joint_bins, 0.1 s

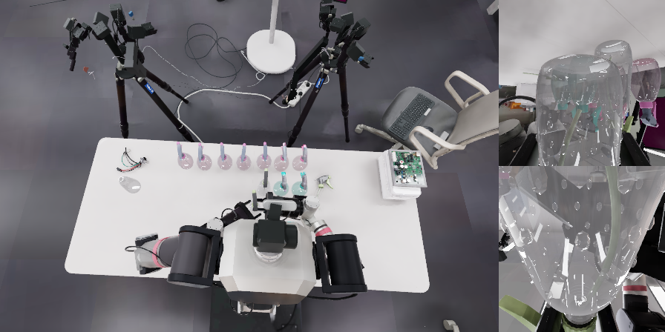R joints -11 -22 24 -89 -122 68 -24, 205 35 253, 1 99 14, -100 1 0, 28. L joints -9 49 -61 -119 134 -22 25, 203 41 157, 56 -65 -51, 76 65 0, 66. Camera -6 52 1386, 32 2 -95, 5 -100 0

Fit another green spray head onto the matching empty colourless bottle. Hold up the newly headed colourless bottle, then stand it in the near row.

128 128 128 130 128 129 127 0 128 128 128 128 128 128 128 75
